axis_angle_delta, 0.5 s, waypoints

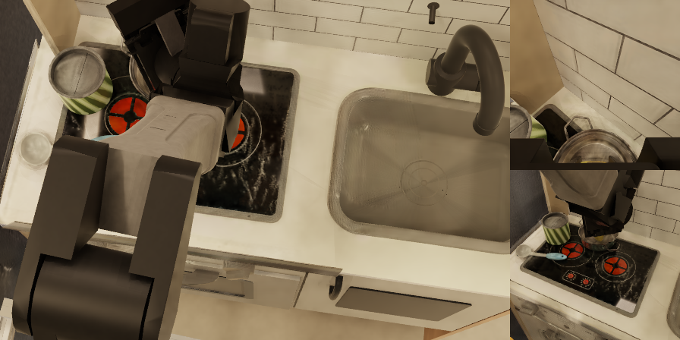R 471 46 32, 63 52 -58, 64 -77 0, 29. Camera 98 -115 876, 29 4 -96, 14 -99 0

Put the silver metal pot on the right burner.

position: -0.5 -0.3 1.4; rotation: -0.10 0.87 -0.49 0.6; gripper: 4.4
